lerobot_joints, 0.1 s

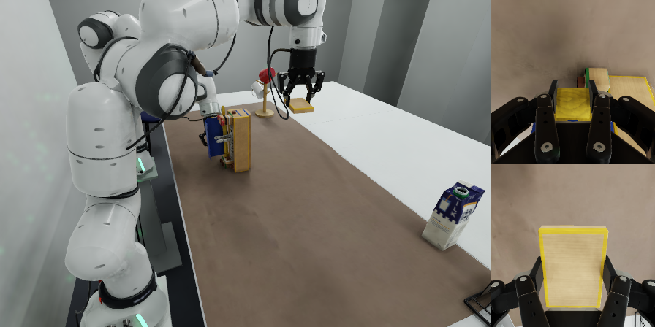R joints -11 12 36 -76 -7 86 -56, 562 -198 368, 0 0 -100, 99 -16 0, 64. L joints 3 -14 -35 -153 -60 141 -73, 365 145 51, 0 -49 -87, 100 3 -2, 39. Camera 146 -903 647, 28 80 -53, 95 -33 0
{"right_j1.pos": -10.8, "right_j2.pos": 11.6, "right_j3.pos": 35.6, "right_j4.pos": -76.1, "right_j5.pos": -7.3, "right_j6.pos": 85.8, "right_j7.pos": -56.3, "right_grip.pos": 73, "left_j1.pos": 2.8, "left_j2.pos": -13.5, "left_j3.pos": -34.7, "left_j4.pos": -152.9, "left_j5.pos": -59.7, "left_j6.pos": 140.9, "left_j7.pos": -72.6, "left_grip.pos": 45}

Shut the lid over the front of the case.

{"right_j1.pos": -10.8, "right_j2.pos": 11.6, "right_j3.pos": 35.6, "right_j4.pos": -76.1, "right_j5.pos": -7.3, "right_j6.pos": 85.8, "right_j7.pos": -56.3, "right_grip.pos": 27, "left_j1.pos": 2.7, "left_j2.pos": -13.1, "left_j3.pos": -34.7, "left_j4.pos": -152.9, "left_j5.pos": -60.0, "left_j6.pos": 141.5, "left_j7.pos": -72.3, "left_grip.pos": 0}
